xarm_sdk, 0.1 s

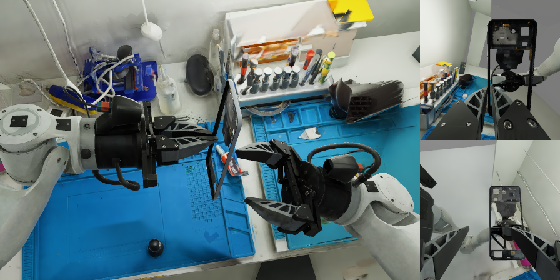R 260 -70 304, 19 83 52, 96 -3 -29, 80. L 337 -28 284, -8 -99 -13, -96 4 29, 4. Camera 95 13 851, 39 -7 -92, -18 -98 0
right.set_servo_cartesian([260.4, -70.3, 304.2, -29.6, -53.3, -67.3])
right.set_gripper_position(850)
left.set_servo_cartesian([337.1, -27.6, 283.6, 114.5, -71.3, -27.9])
left.set_gripper_position(41)

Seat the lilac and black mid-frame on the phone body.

right.set_servo_cartesian([261.1, -68.3, 305.5, -29.5, -53.3, -67.4])
right.set_gripper_position(426)
left.set_servo_cartesian([337.0, -27.7, 283.7, 114.4, -71.3, -27.9])
left.set_gripper_position(0)
